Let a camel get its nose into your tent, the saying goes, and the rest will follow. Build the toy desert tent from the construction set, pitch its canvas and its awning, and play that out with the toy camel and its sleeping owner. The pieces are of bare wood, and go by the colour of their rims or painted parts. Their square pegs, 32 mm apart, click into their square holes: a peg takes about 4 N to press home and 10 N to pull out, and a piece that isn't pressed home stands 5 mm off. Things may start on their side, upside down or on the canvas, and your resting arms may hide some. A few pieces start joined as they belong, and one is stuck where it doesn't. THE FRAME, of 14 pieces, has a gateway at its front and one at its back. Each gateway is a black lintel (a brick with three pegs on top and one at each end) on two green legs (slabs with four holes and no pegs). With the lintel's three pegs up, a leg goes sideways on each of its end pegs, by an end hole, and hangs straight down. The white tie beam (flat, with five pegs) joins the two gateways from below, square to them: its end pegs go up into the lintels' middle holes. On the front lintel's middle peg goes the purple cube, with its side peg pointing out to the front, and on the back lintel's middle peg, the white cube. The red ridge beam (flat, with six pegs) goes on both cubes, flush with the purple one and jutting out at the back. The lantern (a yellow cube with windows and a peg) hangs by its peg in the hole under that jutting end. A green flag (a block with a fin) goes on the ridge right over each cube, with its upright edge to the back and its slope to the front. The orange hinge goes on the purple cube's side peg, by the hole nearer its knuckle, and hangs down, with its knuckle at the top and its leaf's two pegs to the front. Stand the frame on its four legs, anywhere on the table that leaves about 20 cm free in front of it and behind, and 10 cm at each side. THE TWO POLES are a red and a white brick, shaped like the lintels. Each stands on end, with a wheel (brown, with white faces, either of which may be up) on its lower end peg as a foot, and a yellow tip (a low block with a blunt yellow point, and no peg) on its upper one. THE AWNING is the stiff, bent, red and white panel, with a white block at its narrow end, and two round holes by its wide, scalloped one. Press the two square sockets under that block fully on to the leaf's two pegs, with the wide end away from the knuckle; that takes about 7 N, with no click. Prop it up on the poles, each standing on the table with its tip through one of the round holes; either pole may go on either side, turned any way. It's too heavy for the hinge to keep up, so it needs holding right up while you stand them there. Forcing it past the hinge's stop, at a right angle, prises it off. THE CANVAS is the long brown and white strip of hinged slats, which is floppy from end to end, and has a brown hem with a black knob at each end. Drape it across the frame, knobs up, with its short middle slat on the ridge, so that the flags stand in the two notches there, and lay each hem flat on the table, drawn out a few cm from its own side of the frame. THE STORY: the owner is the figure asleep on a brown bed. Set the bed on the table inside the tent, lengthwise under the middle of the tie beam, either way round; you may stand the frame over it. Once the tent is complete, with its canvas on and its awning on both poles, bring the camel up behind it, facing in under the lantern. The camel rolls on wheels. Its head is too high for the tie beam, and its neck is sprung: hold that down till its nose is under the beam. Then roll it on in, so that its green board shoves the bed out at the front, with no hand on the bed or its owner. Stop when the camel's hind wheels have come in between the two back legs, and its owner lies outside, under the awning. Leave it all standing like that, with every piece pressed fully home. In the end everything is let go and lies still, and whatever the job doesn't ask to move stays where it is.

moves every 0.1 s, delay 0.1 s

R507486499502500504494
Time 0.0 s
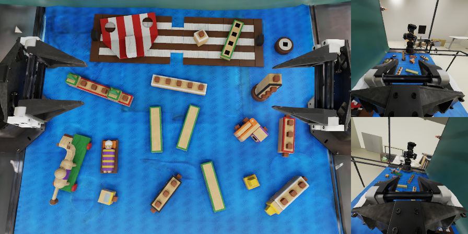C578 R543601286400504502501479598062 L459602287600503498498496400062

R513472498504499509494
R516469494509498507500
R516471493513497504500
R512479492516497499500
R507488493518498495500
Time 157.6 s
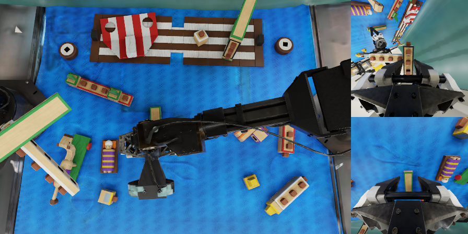C578 R486666266498600503400498494058 L431594262556534575447445565031

R502516500
R502514500
R503511500
R503508500
R503507500
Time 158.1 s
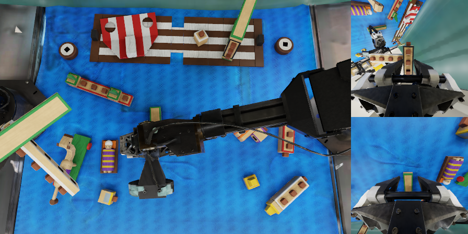C578 R485669266498600503400498494058 L431594262557534575447445565031

R503507500
R502506500
R502506500
R502506500
R502507500
R502507500
R502506500
R502506500
R502507500
R503509500
R503511500
R503510500
R503509500
R503508500
R503508500
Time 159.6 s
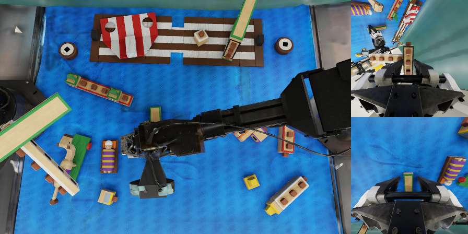C578 R486670266498600503400498494058 L431594262557534575447445565031

R503507500
R503507500
R503507500
R502507500
R502507500
R502506500
R502505500
R502504500
R502504500
R502505499
R502504500
R501504500
R501504500
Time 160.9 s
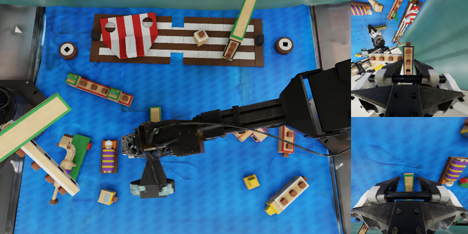C578 R486671266499600503400499494058 L431594262557534575447445565031

R501503500
R501502500
hold
R501502500
R501502500
R501502500
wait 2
R500499500
R499496500
R499496500
R498497499
R497497499
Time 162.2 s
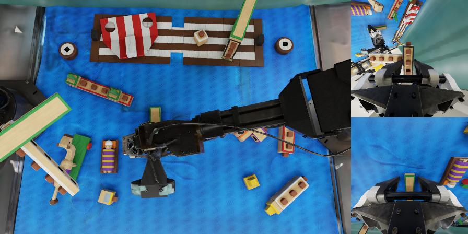C578 R487671266500600503400500494058 L431594262557534575447445565031

R497496499
R497497499
R497497499
R496496499
R497497499
R497497499
R497497499
R497496499
R497497499
R497497499
R497497499
R497497500
R497497500
R497497499
R497497499
R498498499
R498498499
R498498499
R498497499499500500460
R498499500499500500460
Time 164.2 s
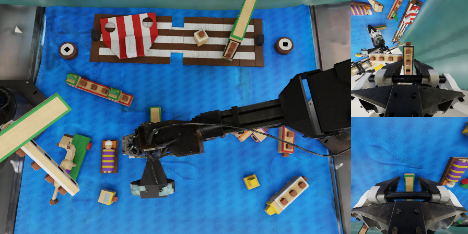C578 R487671266500600503400500494046 L431594262557534575447445565031

R498499500500500500460
R498497501500500501470
R498498500500500501470
R498498501500500501470
R498498501
R499498501
R499498502
R499498501
R499498501
R499498501
R499498501
R499498501
R499498501
R499498501
R499498501
R499498501
R499498501
R498483500 L505495499495496495490
R497468501500500502490 L510489500490492489490
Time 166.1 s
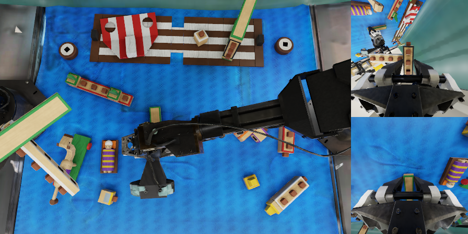C578 R486670266500600503400501494031 L431594262556534575446446565031

R497470500 L510489499491493490490
R499470500499500504490 L513491499493492489490
R502471500498500504490 L516493496493490487490
R506470500496499510490 L519493498492488484490
R510473499493498514490 L521493500491488482490
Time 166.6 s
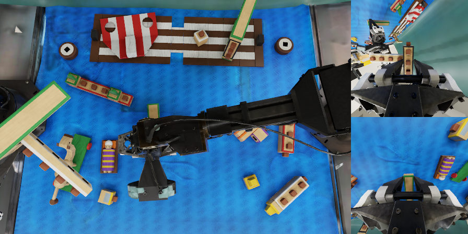C578 R487659266495600501400495492031 L437592261552532579429464561031

R511475498492498519490 L521493501492488481490
R511476501492499521490 L522492501492488481490
R512477501493500522490 L522492502493489480490
R513478501493501522490 L522492502493489480490
R513479501494502522490 L522493502493489479490
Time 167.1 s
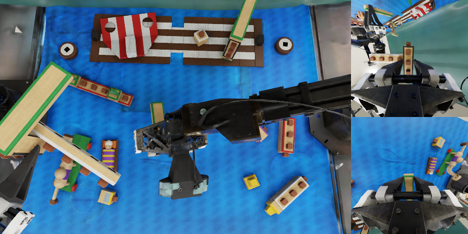C578 R492648264464593490407463490031 L445590262546526585413492549031

R512480501495502522490 L523494502493490479490
R512481501496502522490 L523494502494491478490
R513482500497502522490 L523493502494491478490
R513482499497503522490 L524493503494491477490
R513483498498503522490 L524493503495492477490
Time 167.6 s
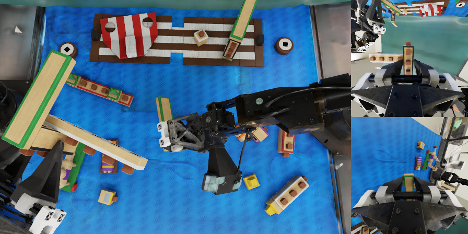C578 R496638265434574487426433494031 L454590263540519589410523536031

R514483497499502522490 L524494503495493477490
R514484497499502522490 L524494503495493477490
R514483497500503522490 L524494503495494476490
R514484497501503521490 L524493503495495476490
R513484498502504521490 L524494504495495476490
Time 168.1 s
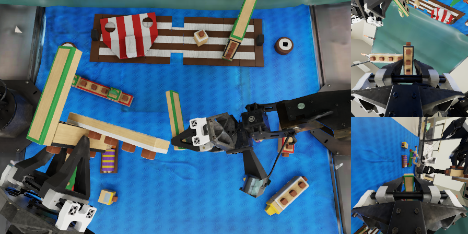C578 R501627264412546490454411495031 L464590263537511592419553526031

R514484498502504521490 L524494504495495475490
R514484498502505521490 L525494504496496475490
R515484499503505521490 L525495504496497475490
R515485499504506520490 L525495504496498475490
R514485499504506520490 L525495505496498474490
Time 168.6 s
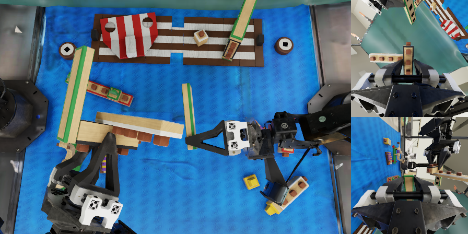C578 R507617264401514498486401492031 L474592264534503594440578519031

R513487499505506519490 L525495505497499474490
R513493498507507517490 L525496505497499474490
R512494498507508516490 L524497505497500475490
R511492497506508516490 L523499506498500476490
R507497498504505510490 L515497505498500483490
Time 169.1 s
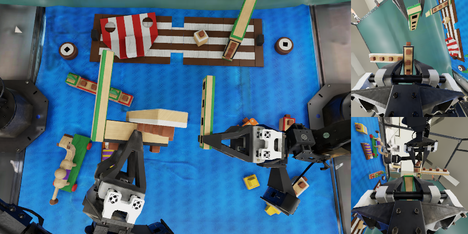C578 R512607264402483509515403483031 L485595265532494594469594517031

R501501498503503506490 L509499504499500488490
R495502499503502504490 L506502503499501491490
R493502498503502503490 L506503503499501492490
R494502498502502502490 L504499504499500494490
R492503498 L502498504499500496490
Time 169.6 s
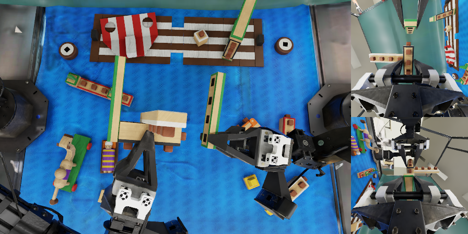C578 R512604264404474513523405479031 L488598265532490594477596518031

R490504498 L502499503
R489504499 L502500502500500498490
R489505500 L502502502
R488506501 L502501502
R490505500 L501499503
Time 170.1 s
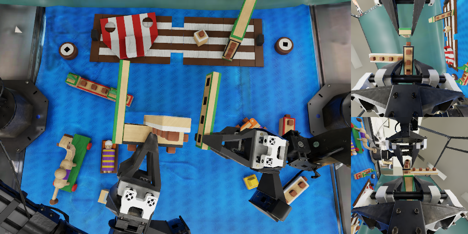C578 R509603264404474513523405479031 L489601265532489594476595519031

R493507500 L500497504
R495507500 L500495504
R496507500 L499494504
R496507500 L499494504
R496507500 L499494504
R496507500 L499494504
R497507501 L500494504
R496506500 L499494504
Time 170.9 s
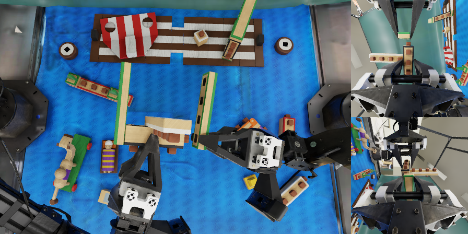C578 R508603263404474513523405479031 L489602265532489594477596519031

R496506500 L499495503
R497507501 L499495502
R497507501 L499495502
R497507501 L499495502
R496507501 L499494502
R497507501 L499494502
R497505500 L499495502
R498505500 L499495502
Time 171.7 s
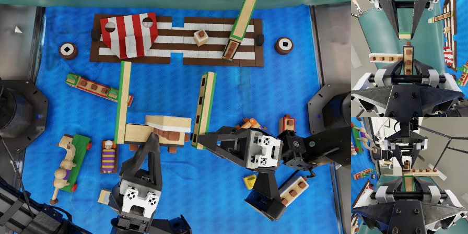C578 R508604264404474513523405478031 L489602265532489594477596519031

R498505500 L499494502
R498504500 L499495502
R498504500 L499495502
R498504500 L499495502
R498505500 L499495502
R498505500 L499495502
R498502500 L499495502
R498502500 L499496501
R499502500 L499496501
R499502500 L499496501
L499496501
L500498501
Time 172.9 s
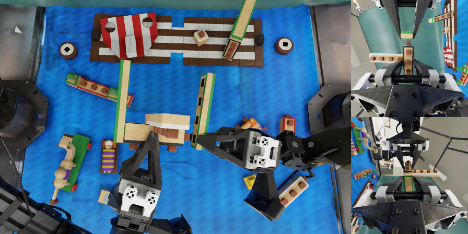C578 R508604264404475513522405478031 L489601266532490594478596518031

hold
L499498500
L499498500
L499498500
L500498500
L500498500
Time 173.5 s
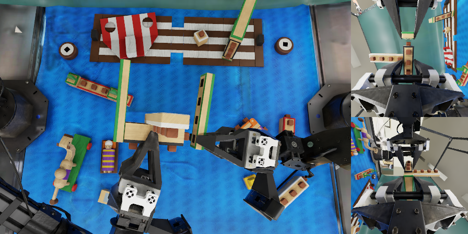C578 R507605264404475513522405478031 L489601266532490594479596518031

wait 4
R500502499 L502500499500501501490
R499503499500499498490 L504502499499502500490
R499503498 L503502499
L502501499
hold
hold
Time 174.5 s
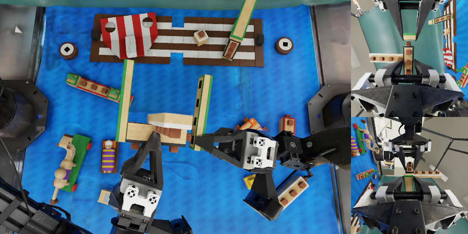C578 R507606263404476512521405478031 L490601266534490594479596518031

hold
hold
hold
R501498500
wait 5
R500499500499500501490
R500499500
hold
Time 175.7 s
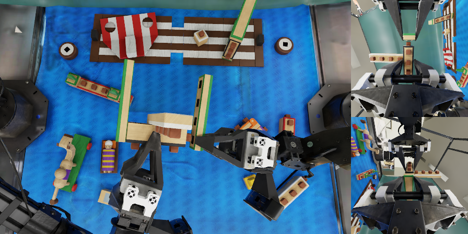C578 R507605263404476512521405479031 L490601266534490594479596518031

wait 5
L503502499499502500490
L506503498499503501490
L506503498499504501490
L506503498499503501490
L505502498
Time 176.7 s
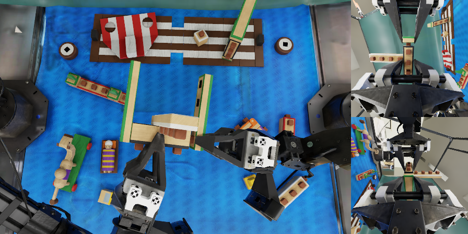C578 R507605263404476512522405479031 L492602265537492593479596517031

L503502498499502501490
L502503498
L502502498
L502502498
L501502498
L502502498
L502502498
L502502498
L502502498
L501502498
L501502498
L502502498
L502502498
L501502498
R498500502 L503503498
R497499502 L505503498500502501490
R495497506500502501490 L508506498500504502490
R494495509500503501490 L511507497500505502490
R494494510500503502490 L512508497500505502490
R494493512499503502490 L512509497500505502490
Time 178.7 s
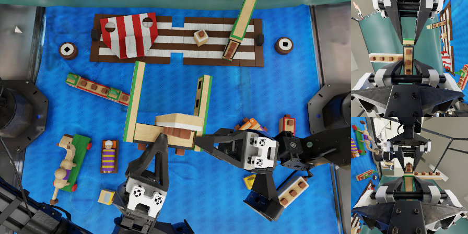C578 R507605263404476512521405479031 L493603265538493592479597516031

R494493512499503502490 L512508498500505502490
R494493512500504502490 L512508498500505502490
R495493512500504502490 L509507497500504502490
R495493512500503502490 L510507498500504502490
R496495509 L507506498500503501490
R497496506500502501490 L504504498501502501490
R498497504 L502502498
R499499502501501500490 L500502498501500501490
R499498502 L500501499
R499498501 L499501499
R499499501
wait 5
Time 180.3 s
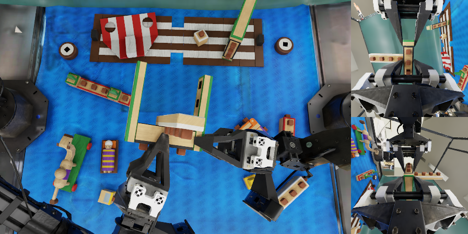C578 R507605263404476512522405480031 L493603265539493592479597516031

hold
hold
hold
L500501499500500500517
L500501499500500500517
L500502500500500500514
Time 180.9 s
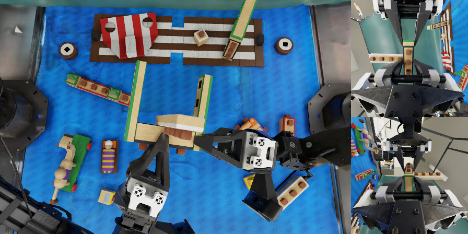C578 R506605264404476513521405478031 L493603265539493592479596516045

R501500498
R501500496
R501500497
R501500497
R501500497 L496500492
R501500497 L494500485
R501500497 L490500475
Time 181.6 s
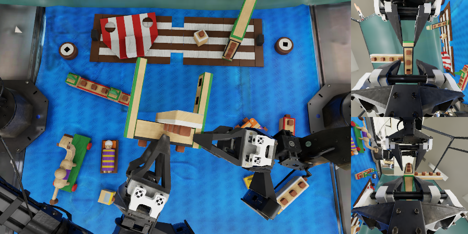C578 R506605264404476514521405478031 L493603263539493592478596516046

R501500497 L488500469
R513494500499496499490 L488495472496500498500
R526489503498495497490 L490489477494500498500
R534487505498493494490 L493475487488500497500
R535491504499491491490 L494465495482501497500
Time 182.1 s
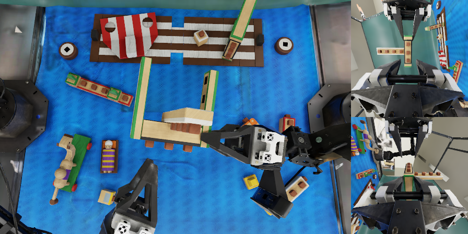C578 R512601265403479509519404481031 L489601252539498592479597511046

R524498502500494492490 L496469500485501497500
R520500501501494491490 L496468500483503498500
R520502500501493489490 L497469499481504500500
R522502499501491488490 L497466498478507502500
R521504500501491488490 L497466498477508503500
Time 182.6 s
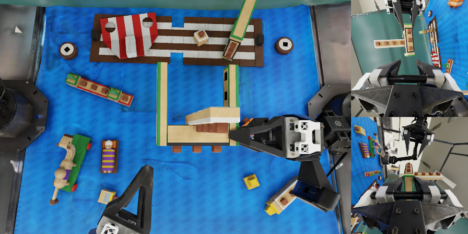C578 R522598264400492497508402483031 L488591251543521588477597488046

R517504498503491488490 L496468498478509503500
R514501497504491488490 L496469497478510503500
R512502496504491487490 L497471497479512503500
R511501495504491487490 L497472497480513504500
R509501495505492487490 L498473497481514504500
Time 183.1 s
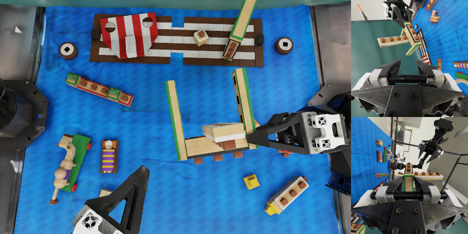C578 R529599263402511483493403479031 L487582248552549570465587465046

R507501494505492487490 L498474498481514504500
R503506493505491484490 L498475499482514503500
R500510492506491482490 L498476499483515503500
R497510491506491481490 L498478498484516503500
R495510491505491481490 L498479497484517503500
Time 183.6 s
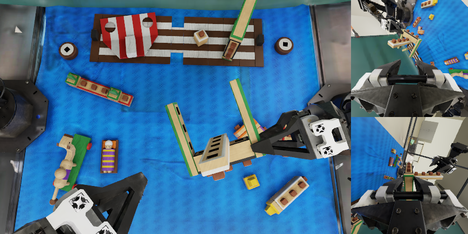C578 R531601260411535472475409467031 L486575245559568544448574456046

R491511490505491482490 L498486496486518504500
R486513490504491482490 L498492496487518505500
R485519491503494486490 L501508496491515506500
R486523493501496490490 L503522497495512507500
R490517496500498495490 L504520498497507505500
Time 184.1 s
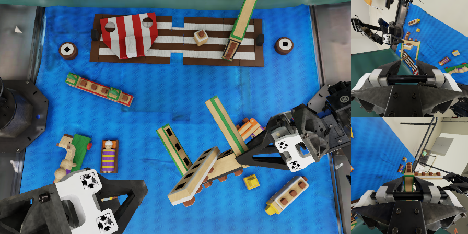C578 R526608256425556466460420456031 L486576243559578519432561460046

R494513498499500496490 L505517499498504502500
R496510499499501497490 L505516500499502501500
R496510498 L506515500
R497510498499500497490 L505513501500501501500
R499510498 L504509501
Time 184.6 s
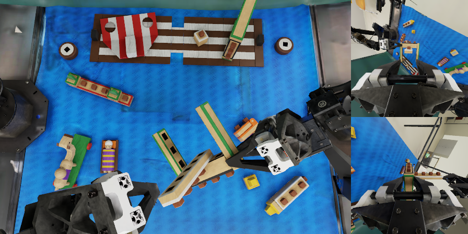C578 R524612256426559466458421456031 L488584243557580517428559462046

R500507498 L504508501
R500505499 L505508500
R500505499 L505509499500500501500
R500505499 L505510499
R501504499 L505511499501499502500
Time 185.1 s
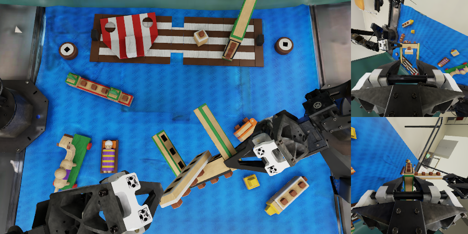C578 R524613255427559466457421456031 L489586242557581517428559463046

R501504499 L505510498
R501504499 L504508499
R501504499 L503504500
R501504499 L503504500
R500503499 L503504500
R501504499 L502503501
R501504500 L502503501
R501504500 L502503500
R501504500 L502503500
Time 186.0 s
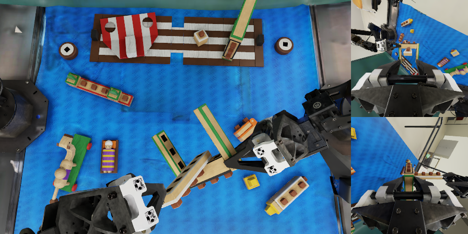C578 R524613255427559465457421456031 L489588242556581518427558463046

R500503500 L502503500
R501504500 L502503500
R501504500 L502503500
R500503500 L502503501
R501504500 L502502500
R501504500 L502502500
R500503500 L502502500
R500503500 L502502500
R500503500 L508507500
R500503500 L513511500
R501504500 L511511500
R501504500 L510511502
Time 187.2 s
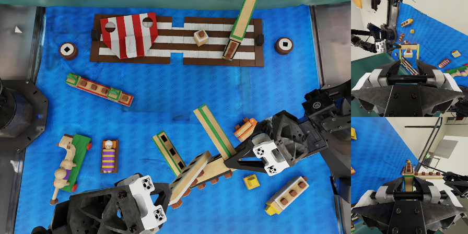C578 R524613255427559465457421456031 L492590242556581519428558463046

R501503500 L508511502
R500503500 L509512502
R501503500 L508511502
R500503500 L505508501
R501502500 L504507501
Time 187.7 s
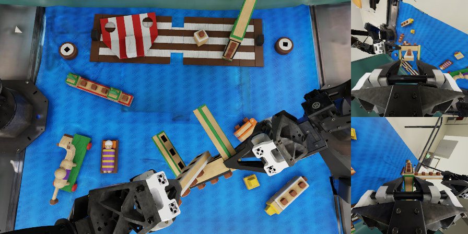C578 R524613255427559465457421456031 L495594243556581519428558463046

R501502500 L505508501
R501502500 L506509502
R501503500 L506509502
R501502500 L504506501
R501502500 L503504500
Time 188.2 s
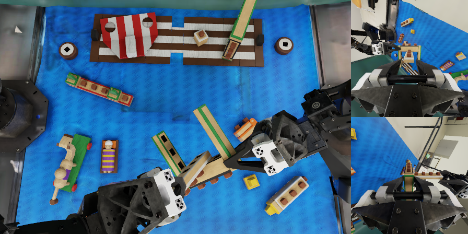C578 R524613255427559465457421456031 L496596244556581519428558463046

R501502500 L502503499
R501502500 L501502499
R501502500 L501502499
L501502499
L502502500
L501502500
L501502500
hold
hold
L501502499
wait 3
L501503501
L501504501
L501503501
